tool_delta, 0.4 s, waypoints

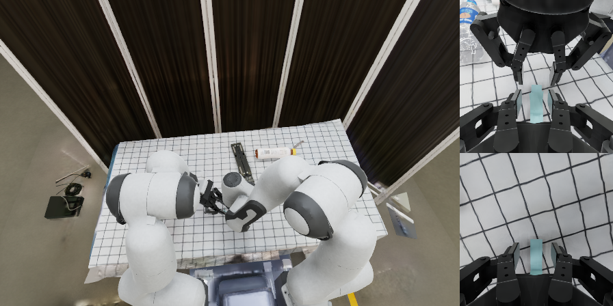R -14 1115 425, 0 100 1, -26 0 -97, 42. L -62 1105 441, 74 63 -22, -25 -5 -97, 35. Camera 1159, -2 82 57, 100 3 0

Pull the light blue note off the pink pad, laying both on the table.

R494501503500500500500 L491502506499497501499
